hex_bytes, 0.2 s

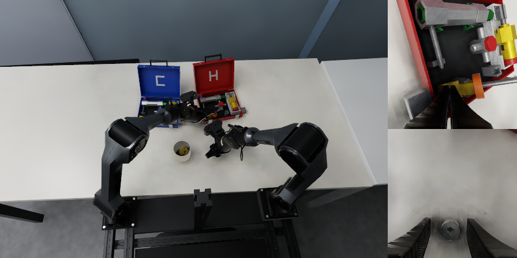R 107 901 386, -15 97 21, 83 0 56, 43. L 55 893 538, 57 74 36, 81 -58 -9, 0. Camera 922, 0 88 47, 100 0 0

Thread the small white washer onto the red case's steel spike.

7FA7F77F980080080092B800800800800800800FFF
